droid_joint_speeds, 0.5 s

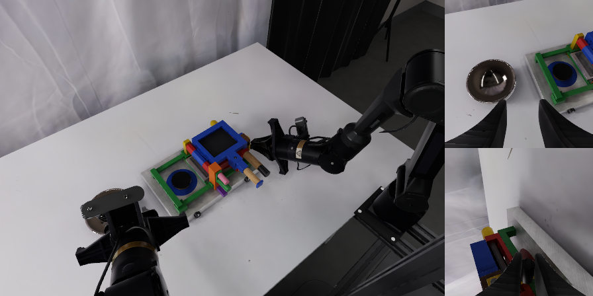R joints 23 104 -20 13 -53 98, 340 -152 63, 85 27 -45, -47 2 -88, 12. L joints -18 48 -34 -2 29 2, 259 224 227, 75 -19 -63, -27 -96 -3, 30. Camera 0 227 697, 49 -37 -79, -60 -80 0

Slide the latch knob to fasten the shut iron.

[0.01, 0.00, 0.02, 0.01, -0.03, 0.00, 0.74, 0.00, 0.00, 0.00, 0.00, 0.00, 0.00, 0.70]
